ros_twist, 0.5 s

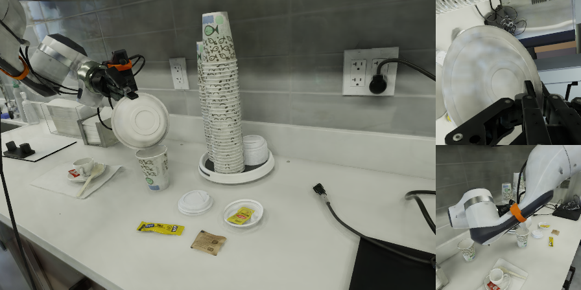R 593 147 263, -1 -97 -25, -21 -24 95, 10. Camera 204 -512 417, 66 64 -39, 65 -75 -12

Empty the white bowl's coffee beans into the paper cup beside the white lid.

twist: {linear: {x: 0.000, y: 0.001, z: 0.000}, angular: {x: -0.01, y: 0.00, z: 0.00}}
gripper: {position: 0.009}
